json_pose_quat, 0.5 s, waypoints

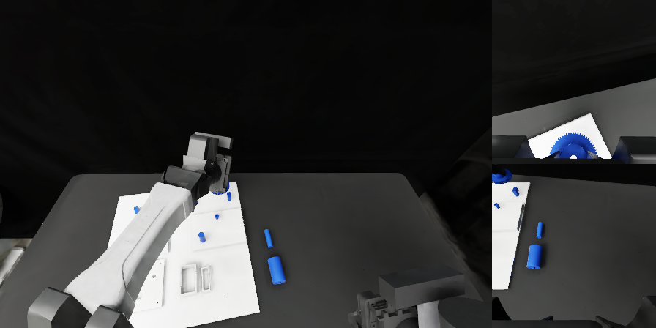R 254 -201 165, 68 11 -72, 15 -99 0, 49. L 599 84 88, 71 -18 -68, -25 -97 0, 30. Camera 217 17 621, 65 -3 -76, -2 -100 2
{"right": {"position": [0.254, -0.201, 0.165], "rotation": [0.030, -0.926, -0.069, -0.371], "gripper": 0.049}, "left": {"position": [0.599, 0.084, 0.088], "rotation": [0.051, 0.909, -0.113, 0.397], "gripper": 0.030}}

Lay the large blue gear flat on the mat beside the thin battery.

{"right": {"rotation": [0.030, -0.926, -0.069, -0.370], "gripper": 0.048}, "left": {"position": [0.556, -0.023, 0.086], "rotation": [0.091, 0.890, -0.203, 0.397], "gripper": 0.000}}
